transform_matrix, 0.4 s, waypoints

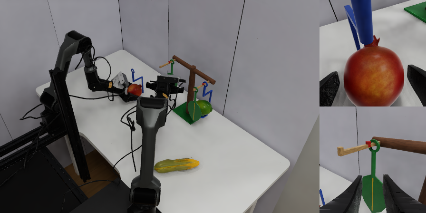R 445 51 226, 83 56 2, 56 -83 0, 30. L 404 261 37, 80 -36 -48, -41 -91 0, 99. Camera -341 -748 1080, 50 54 -68, 74 -68 0
right matrix: -0.015 0.557 0.831 0.445 -0.015 -0.831 0.556 0.051 1.000 -0.004 0.021 0.226; gripper: 0.030
left matrix: 0.439 -0.410 0.799 0.404 -0.195 -0.912 -0.361 0.261 0.877 0.003 -0.480 0.037; gripper: 0.099

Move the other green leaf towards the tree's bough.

right matrix: -0.002 0.557 0.830 0.477 -0.004 -0.830 0.557 0.069 1.000 -0.002 0.004 0.219
left matrix: 0.429 -0.437 0.791 0.362 -0.204 -0.900 -0.386 0.282 0.880 0.004 -0.475 0.058; gripper: 0.089
